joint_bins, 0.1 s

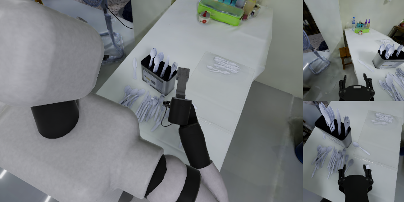R joints 0 34 -22 -135 100 62 -79, 354 -132 129, 52 16 -84, 23 -97 -4, 70. L joints 8 18 -19 -116 2 53 -43, 465 314 146, 77 -24 -59, -28 -96 3, 70. Camera -64 -215 839, 47 22 -85, 43 -90 0

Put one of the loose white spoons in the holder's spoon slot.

147 146 105 127 135 104 129 255 128 128 128 128 128 128 128 255
